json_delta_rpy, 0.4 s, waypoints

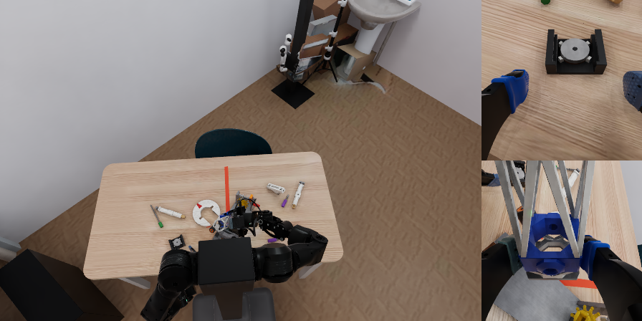R 232 0 172, 25 83 -50, 88 2 47, 48. L 151 221 31, 85 31 -43, 34 -94 0, 90. Camera -162 -38 1334, 50 -3 -86, -8 -100 -1

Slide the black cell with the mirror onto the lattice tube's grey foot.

{"right": {"rotation": {"roll": 0.1, "pitch": 0.0, "yaw": 0.1}, "grip": 0.03}, "left": {"position": {"x": 29.0, "y": 9.2, "z": -17.3}, "rotation": {"roll": -0.6, "pitch": -0.6, "yaw": 0.1}, "grip": 0.95}}
